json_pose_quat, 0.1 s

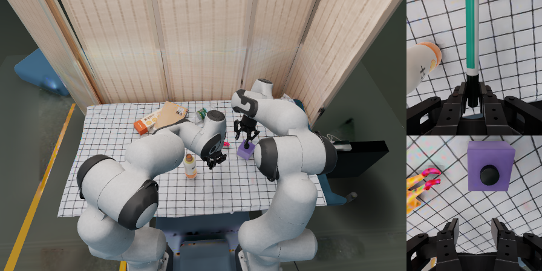R 515 -206 165, -31 23 -92, -59 -81 0, 40. L 371 -46 183, -9 4 -99, -21 -98 -2, 15. Camera -163 -13 1219, 56 0 -83, -1 -100 -1
{"right": {"position": [0.515, -0.206, 0.165], "rotation": [0.061, -0.933, 0.302, 0.185], "gripper": 0.040}, "left": {"position": [0.371, -0.046, 0.183], "rotation": [0.014, -0.993, 0.107, 0.049], "gripper": 0.015}}

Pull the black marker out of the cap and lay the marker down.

{"right": {"position": [0.518, -0.194, 0.161], "rotation": [0.086, -0.916, 0.297, 0.257]}, "left": {"position": [0.380, -0.059, 0.159], "rotation": [0.018, -0.981, 0.185, 0.055], "gripper": 0.000}}
